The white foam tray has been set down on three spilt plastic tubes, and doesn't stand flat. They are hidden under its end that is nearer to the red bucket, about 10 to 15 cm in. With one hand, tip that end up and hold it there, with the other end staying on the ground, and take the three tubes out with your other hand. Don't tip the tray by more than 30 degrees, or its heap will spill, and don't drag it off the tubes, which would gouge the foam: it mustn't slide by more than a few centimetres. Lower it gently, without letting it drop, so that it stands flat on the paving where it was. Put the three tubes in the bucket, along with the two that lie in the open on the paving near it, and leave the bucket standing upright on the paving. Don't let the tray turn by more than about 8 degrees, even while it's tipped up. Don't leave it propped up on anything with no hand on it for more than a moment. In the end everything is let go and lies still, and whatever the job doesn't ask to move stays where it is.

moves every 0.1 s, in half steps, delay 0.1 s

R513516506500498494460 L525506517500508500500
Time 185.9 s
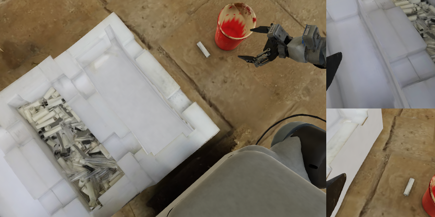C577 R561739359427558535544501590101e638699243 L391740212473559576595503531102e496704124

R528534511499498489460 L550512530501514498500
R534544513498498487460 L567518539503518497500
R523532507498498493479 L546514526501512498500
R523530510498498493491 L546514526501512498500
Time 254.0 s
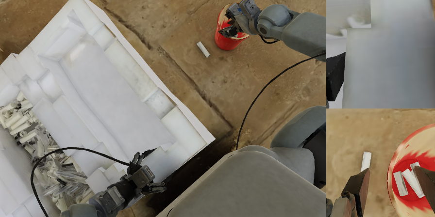C577 R557789396466587537572499570052e634673313 L502734264566553553562502422082e446700134

R474512478503512500500 L522562527495500509490
R471512478500512503500 L519558524496500507490
R476516479500512503500 L517558523495500509490
R477518483502514501500 L519564524494500510490
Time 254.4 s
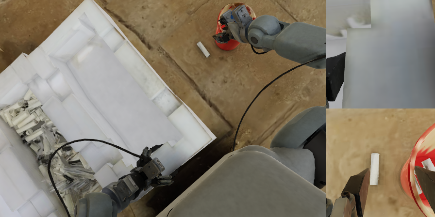C577 R552791392469586541578498563052e634677312 L507746268564558551562501421082e448708141

R477518483500512503500 L517558523495498509490
R479518485502512504500e493524496 L514560523496498507490
R484520491503514503500e490526497 L516566522495500509490
R483526486502512501500 L514564520493500508490
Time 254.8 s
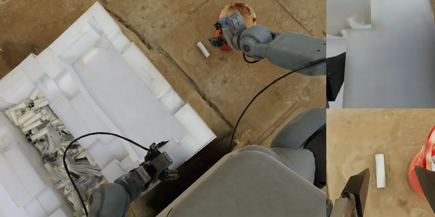C577 R549795390472585545584498554052e632684310 L512758272561563548562501421082e450715147

R486530488502512501500 L513562519495500509490
R491532492502514501500 L511566520494498510490
R494532495502514501500 L511564518494500510490
R494534495502514501500 L510564519495500509490e533530526
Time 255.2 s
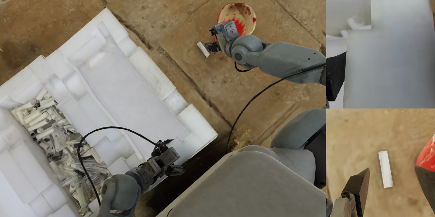C577 R547801388475584548588498547052e630691308 L515770275558568545562500421082e453720152

R497538497502514501500 L508568518495500509490e537530524
R497538495502514501500 L507564516495498509490
R500538497502514501500 L505558512495498509490
R497536497502512501500 L502550513496500507490
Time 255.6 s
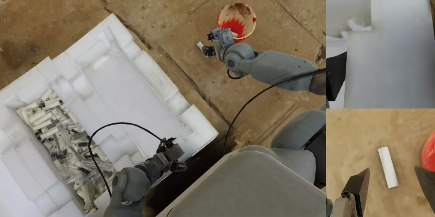C577 R545809387480583552593499537052e626700304 L518784278554573542561500421082e459725157

R500532500502512501500 L501542511496500507490
R500522500500508500500 L498532509498500506490e529514509
R503520500500508500500 L496522507e531512503
R502520501502508501500 L495518503
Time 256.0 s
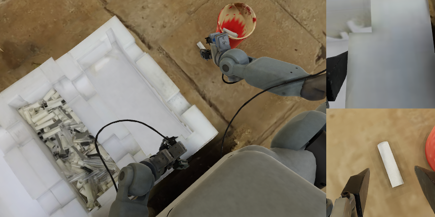C577 R545814386483582554595500531052e622706302 L519790279552575540561500421082e463728160

R500520497502506501500 L494516500499498504490
R501514498500506500500 L494514500
R502512501 L494516500
R500512500500504500500 L494520500498500506490e526508501
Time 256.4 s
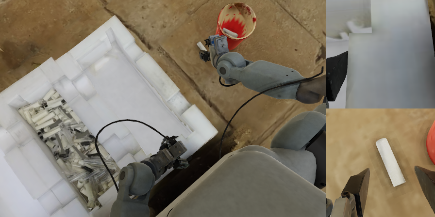C577 R545818386485582555596500526052e620709300 L520791280552575541561500421082e465729160

R500512500501504498500 L496522499498500506490e530508502
R500512497500504500500 L494522498
R500508500 L492524493496498505490
R503504503 L492524493496498505490
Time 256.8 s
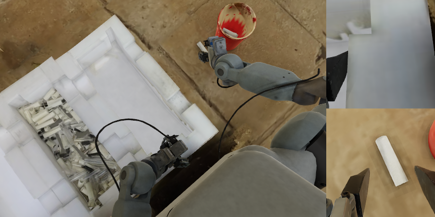C577 R545820386486582556597500524052e618710300 L520791281552575541561501421082e468730161

R502500501 L492522493496498505490
L491522492496498505490
L491522492496498505490
L491522492496498505490
L491522492496498505490
L492522491496498505490
L492522491496498505490
L491522492496500505490
L491522492496500505490
L491522492496500505490e511502499
L491522492496498505490e511502499
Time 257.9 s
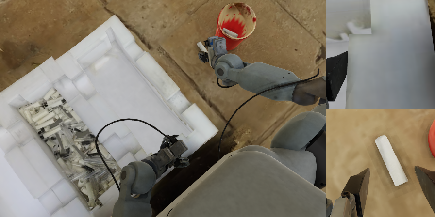C577 R545820386486582556597500524052e618711300 L520791281552575541561501421082e468730161

L491522492496498505490
L491522492496498505490
L491522492496498505490
R497522513 L491520492496498505520
